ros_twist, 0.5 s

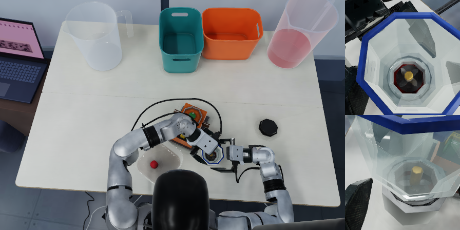R 239 -125 87, 5 92 -40, 98 3 18, 81. L 234 -113 125, -36 -64 -68, -76 63 -19, 69. Camera -16 21 990, 41 1 -91, 5 -100 1

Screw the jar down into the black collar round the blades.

right_twist: {linear: {x: -0.006, y: 0.000, z: -0.002}, angular: {x: 0.08, y: -0.03, z: -0.44}}
right_gripper: {position: 0.082}
left_twist: {linear: {x: -0.003, y: 0.001, z: -0.001}, angular: {x: -0.14, y: 0.04, z: 0.68}}
left_gripper: {position: 0.053}
